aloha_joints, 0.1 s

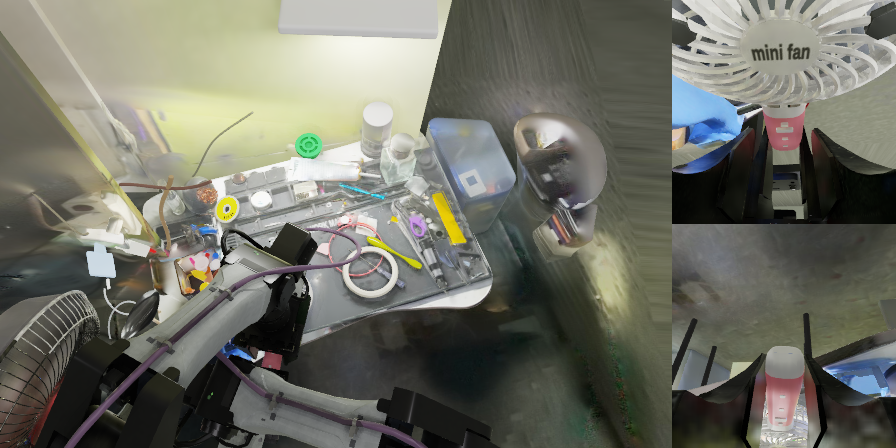R joints 75 127 97 -59 4 -100, 158 150 9, 6 -2 -100, 10 100 -1, 29. L joints -24 95 56 -54 1 -16, 200 147 29, -6 2 -100, -15 -99 -1, 47. Camera 51 29 846, 43 3 -90, 5 -100 -1
[-0.423, 1.666, 0.983, -0.946, 0.011, -0.271, 0.54, 1.304, 2.224, 1.685, -1.032, 0.066, -1.744, 0.33]

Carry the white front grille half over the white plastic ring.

[-0.423, 1.666, 0.983, -0.946, 0.011, -0.271, 0.48, 1.299, 2.232, 1.677, -1.016, 0.046, -1.740, 0.25]
